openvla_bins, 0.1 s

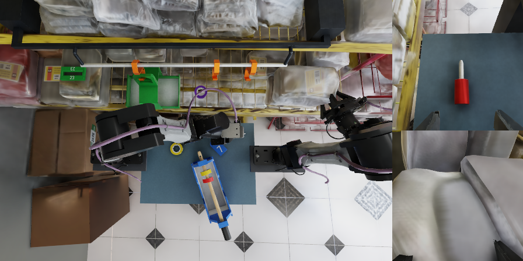R 461 -124 685, -30 -87 39, 8 39 92, 47. L 142 11 788, 73 9 68, 0 99 -14, 37. Camera 775, -2 -13 -99

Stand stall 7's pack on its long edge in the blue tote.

128 127 128 128 128 128 132 128 128 129 128 128 128 109
